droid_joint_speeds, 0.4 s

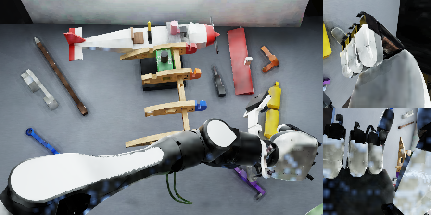R joints -43 -61 22 106 29 -31, 214 68 191, 50 84 19, -8 -17 98, 37, tips 38 103 70, 40 43 77, 25 72 4, 40 72 -9, 54 69 -26. L joints 27 -114 99 104 -26 21, 418 -183 14, 0 0 -100, -22 -98 0, 40, tips 29 -101 70, 31 -38 72, 17 -69 6, 31 -69 -8, 46 -70 -20. Camera 169 52 745, 44 0 -90, 0 -100 0

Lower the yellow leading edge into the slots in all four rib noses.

[0.00, 0.00, 0.00, 0.00, 0.00, 0.00, 0.57, 0.000, 0.000, 0.000, 0.000, 0.000, 0.000, 0.000, 0.000, 0.000, 0.000, 0.000, 0.000, 0.000, 0.000, 0.000, 0.01, 0.00, 0.00, -0.02, 0.00, 0.02, 0.90, 0.002, 0.011, -0.003, 0.000, -0.012, -0.004, 0.000, 0.000, 0.000, 0.000, 0.000, 0.000, 0.000, 0.000, 0.000]
